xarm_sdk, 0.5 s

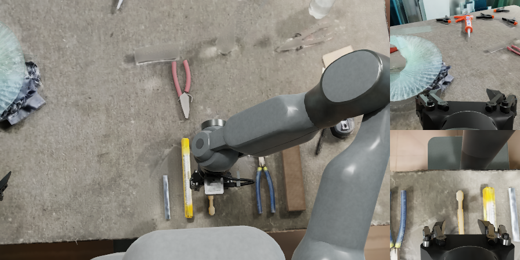R 232 -81 58, -18 0 -98, 0 100 0, 65. L 298 442 215, 74 -32 -59, -40 -92 0, 89. Camera 112 -31 1311, 22 -1 -97, -6 -100 0
right.set_servo_cartesian([231.8, -80.7, 58.4, -179.9, -10.4, 179.9])
right.set_gripper_position(620)
left.set_servo_cartesian([298.0, 442.3, 215.3, -179.5, -54.1, -24.0])
left.set_gripper_position(850)

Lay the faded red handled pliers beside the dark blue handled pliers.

right.set_servo_cartesian([240.5, -77.2, 77.2, -180.5, -9.7, 180.4])
right.set_gripper_position(632)
